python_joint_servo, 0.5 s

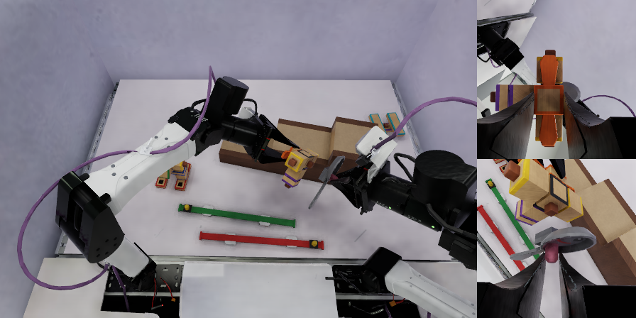R joints 41 37 63 -50 -5 -6, 153 -160 305, 64 65 -40, 73 -68 7, 14. L joints -41 92 82 -30 42 -94, 234 -71 285, 1 -88 -48, 55 -39 74, 31. Camera -110 32 836, 51 2 -86, 1 -100 -2
right.servo_j([0.712, 0.650, 1.104, -0.873, -0.087, -0.106])
right.gripper.move(0.014)
left.servo_j([-0.711, 1.610, 1.436, -0.515, 0.730, -1.633])
left.gripper.move(0.031)

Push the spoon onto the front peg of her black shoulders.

right.servo_j([0.659, 0.673, 1.063, -0.798, -0.173, -0.118])
right.gripper.move(0.000)
left.servo_j([-0.712, 1.593, 1.428, -0.503, 0.730, -1.637])
left.gripper.move(0.000)
